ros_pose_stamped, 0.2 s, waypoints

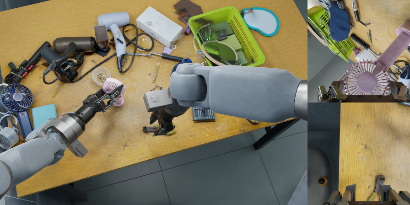R 405 -44 119, 1 30 -96, 100 -1 1, 36. L 579 34 120, 57 -78 -27, 46 58 -67, 72. Camera 128 40 1065, 35 -11 -93, -29 -96 0
right_pose: {position: {x: 0.4047, y: -0.0442, z: 0.1185}, orientation: {x: -0.702, y: -0.696, z: -0.110, w: 0.102}}
right_gripper: {position: 0.0363}
left_pose: {position: {x: 0.5789, y: 0.0344, z: 0.1198}, orientation: {x: 0.066, y: 0.795, z: -0.456, w: 0.396}}
left_gripper: {position: 0.0721}

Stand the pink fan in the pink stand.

right_pose: {position: {x: 0.4047, y: -0.0441, z: 0.1185}, orientation: {x: -0.702, y: -0.696, z: -0.109, w: 0.103}}
right_gripper: {position: 0.0375}
left_pose: {position: {x: 0.5716, y: 0.0343, z: 0.1162}, orientation: {x: 0.073, y: 0.790, z: -0.453, w: 0.406}}
left_gripper: {position: 0.0566}
